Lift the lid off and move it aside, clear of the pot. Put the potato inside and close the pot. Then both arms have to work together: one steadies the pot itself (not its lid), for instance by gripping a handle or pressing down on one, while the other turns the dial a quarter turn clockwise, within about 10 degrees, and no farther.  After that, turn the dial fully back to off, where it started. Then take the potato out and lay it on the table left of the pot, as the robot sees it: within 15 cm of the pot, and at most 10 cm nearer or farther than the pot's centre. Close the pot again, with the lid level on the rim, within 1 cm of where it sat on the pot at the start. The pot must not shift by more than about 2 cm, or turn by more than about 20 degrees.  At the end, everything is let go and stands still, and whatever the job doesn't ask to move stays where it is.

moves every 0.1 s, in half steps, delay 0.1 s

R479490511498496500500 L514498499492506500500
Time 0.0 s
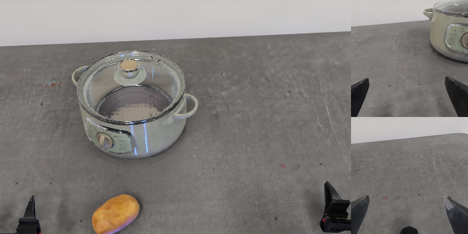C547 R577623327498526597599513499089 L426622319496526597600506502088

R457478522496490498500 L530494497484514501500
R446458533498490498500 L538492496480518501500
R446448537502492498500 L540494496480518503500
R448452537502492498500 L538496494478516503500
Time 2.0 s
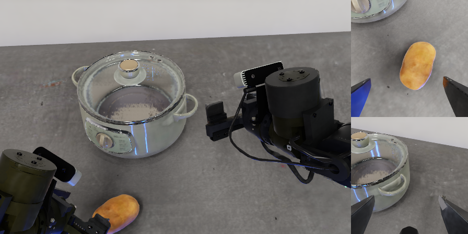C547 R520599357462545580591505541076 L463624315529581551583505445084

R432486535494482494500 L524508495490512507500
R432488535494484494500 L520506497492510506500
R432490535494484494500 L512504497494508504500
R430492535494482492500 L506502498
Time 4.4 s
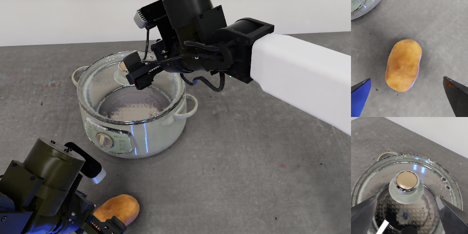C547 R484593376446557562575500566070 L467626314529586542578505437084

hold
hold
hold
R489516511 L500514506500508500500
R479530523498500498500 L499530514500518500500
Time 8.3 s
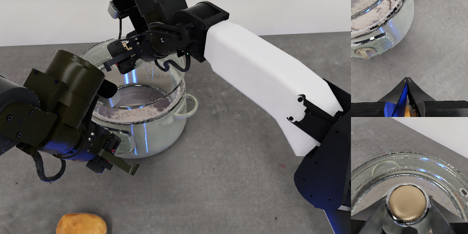C547 R473597387447561559574500567045 L473607331524587543584504445000

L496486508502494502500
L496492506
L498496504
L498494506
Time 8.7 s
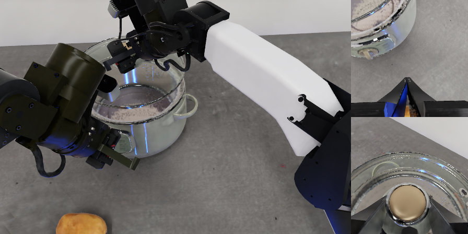C547 R473597387447561559574500567045 L472605332523587544585504447000

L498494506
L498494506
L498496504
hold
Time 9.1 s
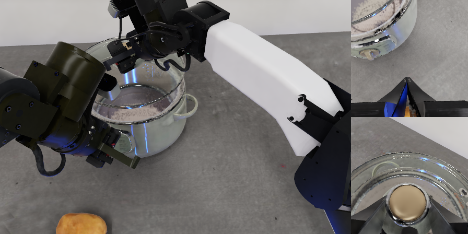C547 R473597387447561559574500567045 L472605332522587544585505448000

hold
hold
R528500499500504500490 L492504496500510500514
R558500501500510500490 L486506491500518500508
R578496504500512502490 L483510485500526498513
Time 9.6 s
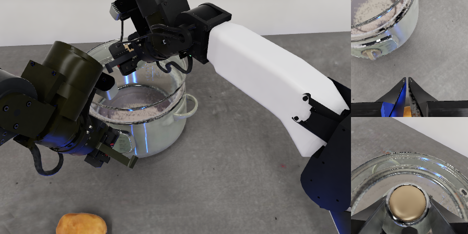C547 R474597387447562559574500567045 L471605333522587544585505447003

R585490514504514502490 L485510483500530498507
R583492512502514502490 L485510483500530500505
R550496506502508502490 L495506488500522500500
R548500502500508502490 L493510486500522500511
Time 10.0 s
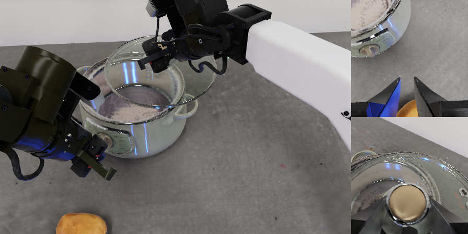C547 R490596387452561563580500560045 L468606330529587540576505436015

R558500501500508502490 L487512481500526498511
R574500502498510500490 L483514481500530498506
R560496509502510500490 L493510484500524498500
R558496507502510500490 L493512484500524498511
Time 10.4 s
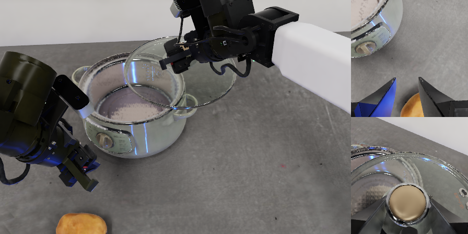C547 R502596387456561566583501555045 L464608328535587536566504425026

R562500503500508500490 L489514481500526498511
R572502500498508500490 L485516479498530500506
R556500505500508500490 L493512482498524498500
R556500505502510500490 L493514482498524498511
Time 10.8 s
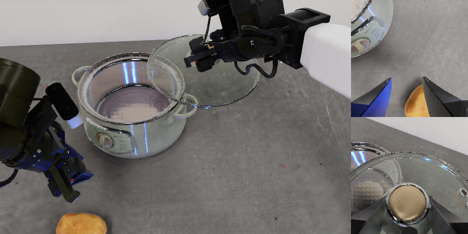C547 R514595388460561568587500550045 L461610326539587531556504417036

R562500503502510500490 L489516479498526498511
R572500502500508502490 L485520477498530498506
R556498507500508500490 L493514480498524498500
R556500505500508500490 L493516480498524496511
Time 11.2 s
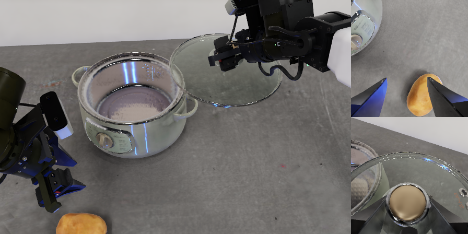C547 R526595388465561571590500544045 L458613324543587525544504410047

R560502501500508500490 L489520479500528496511
R570502499498508502490 L485524475498530496506
R552500505500508500490 L495514480498522496500
R542500502500506500490 L491518478498528496511
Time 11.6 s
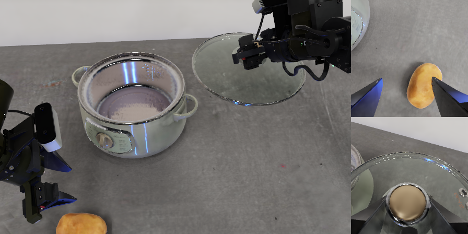C547 R538595388470561574592500538045 L455616321546587519532504405057

R534502500500502500490 L487524475498532496511
R532502500498502502490 L487524475498530496506
R522502501 L493520476498528496510
R506504500 L493518478498524496510
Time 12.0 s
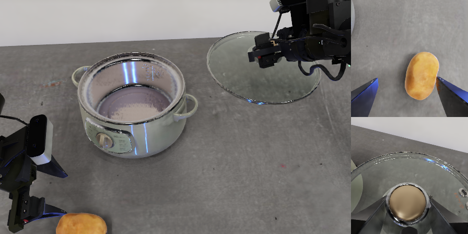C547 R545594389472560575594500535045 L452620319548587512517504401069

R498504498 L493518478496522496506
R498504500 L497514482498520494500
R498504500 L501510484498516494500
R496504498 L501508484496512494505
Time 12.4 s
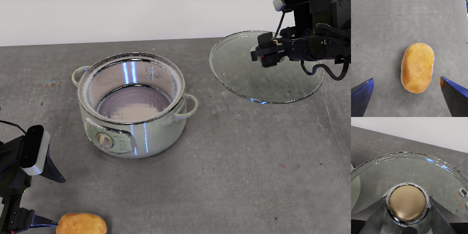C547 R545594389472560575594500534045 L449623317549587506505505400077

R498504498 L501508482496512494505
R500504500 L499510482496514494500
R500504500 L501508482496512494500
L505504484496508494500
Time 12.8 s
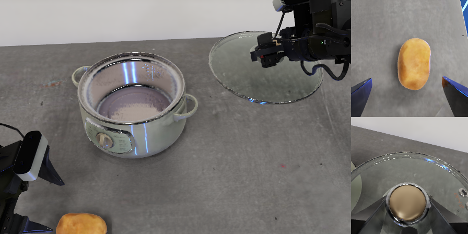C547 R545594389472560575594501535045 L448625316550587503498505400081

L509500486496504494500
L509500488496502494500
L508500490496502494500
L508500490496502494500
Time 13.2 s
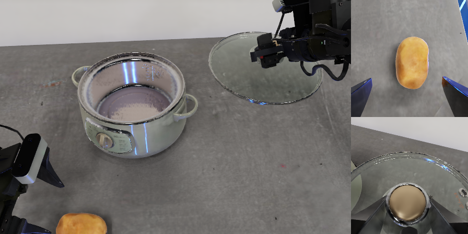C547 R545595389472561574594501535045 L447626316550587502496505400081

L508498490496500494500
L504498492
L502500494
hold
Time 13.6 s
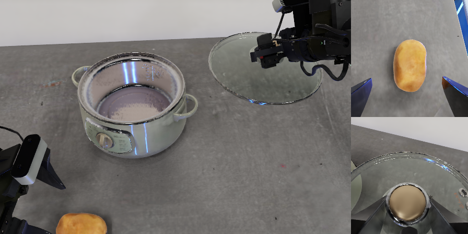C547 R545595389472561574594501535045 L448626315552586501496503400081

hold
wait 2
L508520496
L514540495502498502500
L522556497502496504500
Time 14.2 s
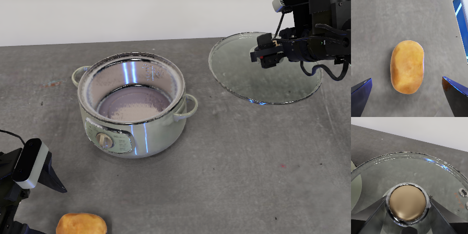C547 R545595389472561574594501535045 L449628313552585500496503400081

L524560503504494504500
L524556507504496504500
L521550511504496504500
L519542513
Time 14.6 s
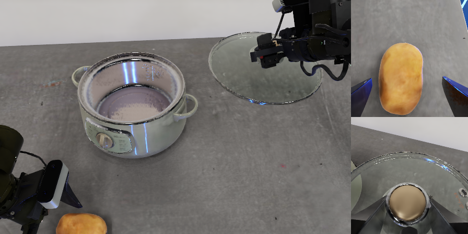C547 R545595389472561574594501535045 L454639312552586501496503400081

L519540511
L509524510502498502460
L502510508502498502460
L498502506502498502460
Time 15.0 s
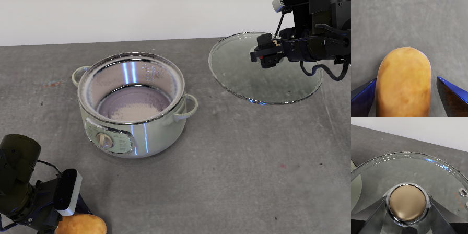C547 R545595389472561574594501535045 L458644313551586501497504400063

L498502506502498502460
L498502506502498502460
L498502506502498502460
L498476504
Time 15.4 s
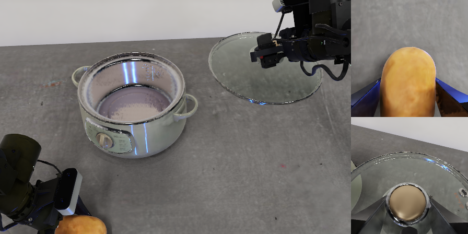C547 R545595389472561574594501535045 L458644313551586502497504400057

L500448502
L503416510500488500490
L505400514498478500490
L505396520496466500490
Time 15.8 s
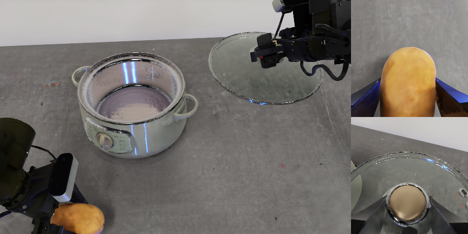C547 R545595389472561574594501535045 L458633315550586506502506400057

L507398524494460500490
L507404526494458500490
L507406528496458500490
L503424522496466500490
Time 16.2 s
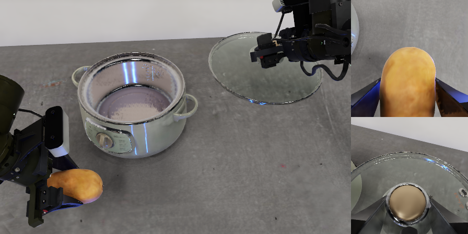C547 R545595389472561574594501535045 L459614321548586517525505403057

L501442518498472500490
L500472508498484502490
L500490506498492502490
hold
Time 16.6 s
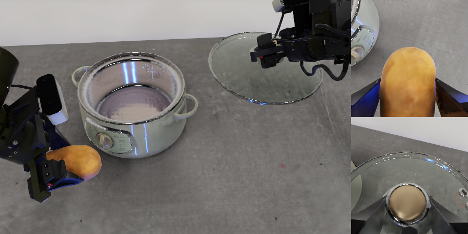C547 R545595389472561574594501535045 L460605323545587522538504408057

L500496504
L502496504
L502496504
L500496504
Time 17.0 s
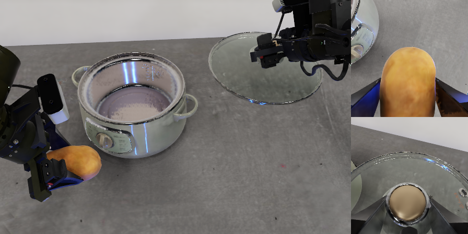C547 R545595389472561574594501535045 L460605323544587522539503408057

L500498504
hold
hold
hold
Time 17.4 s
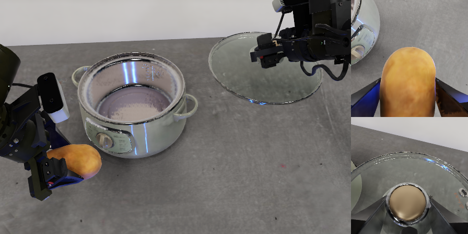C547 R545595389472561574594501535045 L460604324544587522539504408057

hold
L503500520500492500490
L508500538500482500490
L515498561500470498490
L516498573500464498490
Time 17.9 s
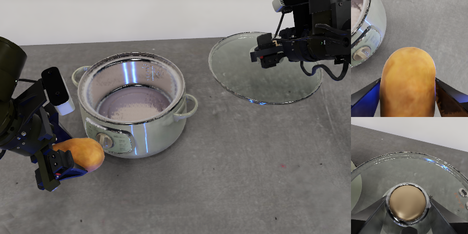C547 R545595389472561574594501535045 L461605328542587525545504411057

L511498555502472500490
L511498555502472500490
L513496565500466500490
L511498555500472500490
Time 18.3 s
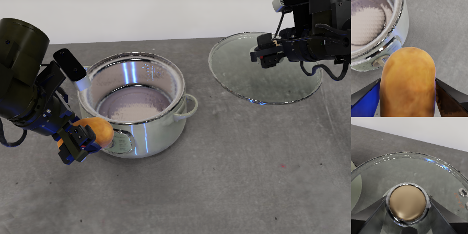C547 R545595389472561574594501535045 L463604340536587533561504421057

L511500557500470500490
L513498565500466500490
L511500555502472500490
L509500555502470500490
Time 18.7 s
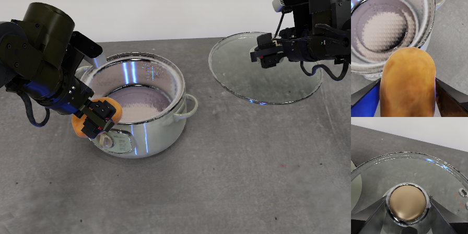C547 R545595389472561574594501535045 L466605351529587539575504434057

L513498567500466500490
L509500557500472500490
L507502554500472500490
L511500563500466500490
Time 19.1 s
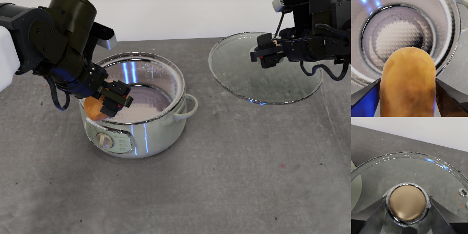C547 R545595389472561574594501535045 L468604362522587544585505448057

L509502551500472500490
L508512550498472502490
L511512563498470502490
L511516557500472502490
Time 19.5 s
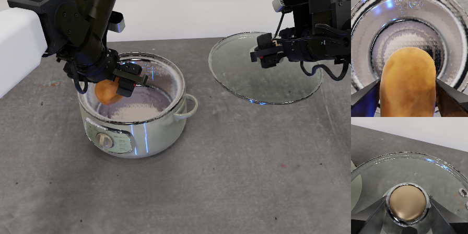C547 R545595389472561574594501535045 L471604373514587547593504464057

L508534546498480502490
L509544551500484502490
L510544545500488502490
L510552539500492502490
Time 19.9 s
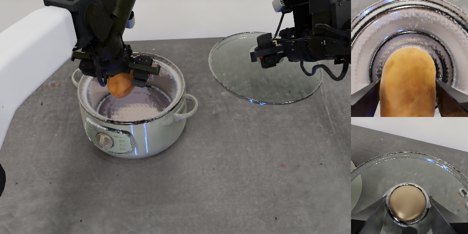C547 R545595389472561574594501535045 L473611382508588548597505475057

L510556539
L507544528
L503542518
L501546514
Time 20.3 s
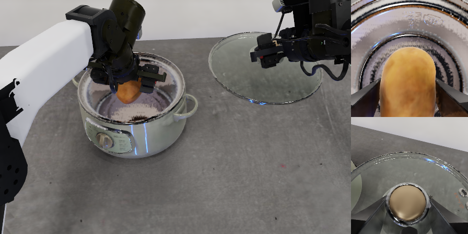C547 R545595389472561574594501535045 L475620387507588547597504477057

L499554512
L498554508
L496548506
L496546506
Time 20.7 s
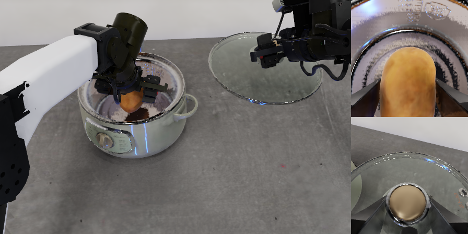C547 R545595389472561574594501535045 L475628388507588547597504477057

L496530506
L496514506
L496506506502498502516
L496506504502498502516
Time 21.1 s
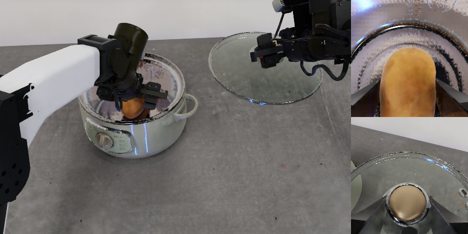C547 R545595389472561574594501535045 L476632388507587548597504477057

L496506502500500502514
L498506500
hold
hold
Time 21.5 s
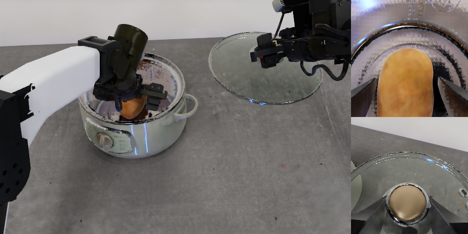C547 R545595389472561574594501535045 L475633389507587548597505478072

hold
L500472500
L500444500
L496426492
L493426482
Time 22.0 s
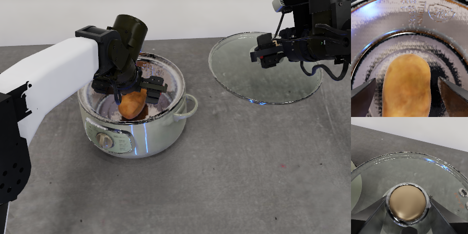C547 R545595389472561574594501535045 L475627389507587549597505478072

L493434478
L491440472
L490450465
L490454465
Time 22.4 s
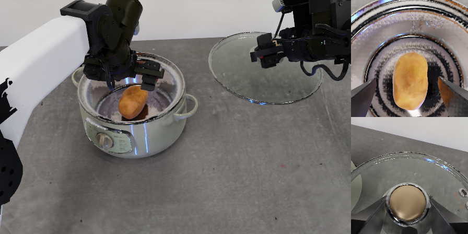C547 R545595389472561574594501535045 L474616386506587548597505478072

L492464470
L495474476
L497480480
L497482484
